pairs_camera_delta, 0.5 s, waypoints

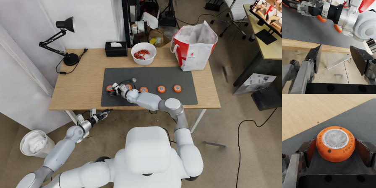R -264 -45 1479, -69 -18 70, 59 -70 40, 67. L -232 116 1272, 62 -44 65, 68 -9 -72, 52. Camera 1262, -1 -51 -86

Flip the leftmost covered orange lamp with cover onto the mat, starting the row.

R: position x=+33 y=-1 z=-68 rotation rx=-0.3 ry=-5.6 rz=-8.9 grip=-11 | L: position x=+14 y=-14 z=+8 rotation rx=-4.3 ry=+10.4 rz=-11.3 grip=-1
